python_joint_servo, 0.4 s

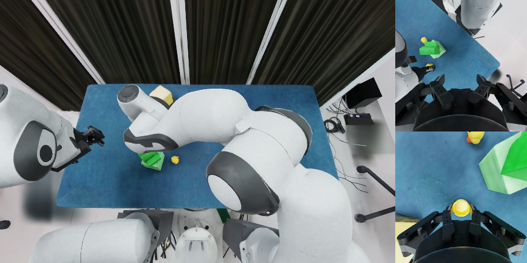R joints 32 42 22 -101 -22 139 142, 409 265 23, 0 0 -100, -85 53 0, 43. L joints 14 -52 16 -166 14 115 109, 240 389 246, 0 0 -100, -70 71 0, 85. Camera 114 21 851, 37 4 -93, 12 -99 0
right.servo_j([0.556, 0.735, 0.376, -1.759, -0.383, 2.420, 2.477])
right.gripper.move(0.043)
left.servo_j([0.245, -0.903, 0.284, -2.905, 0.241, 2.007, 1.900])
left.gripper.move(0.085)

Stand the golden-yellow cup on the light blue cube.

right.servo_j([0.532, 0.636, 0.408, -1.780, -0.338, 2.345, 2.450])
right.gripper.move(0.003)
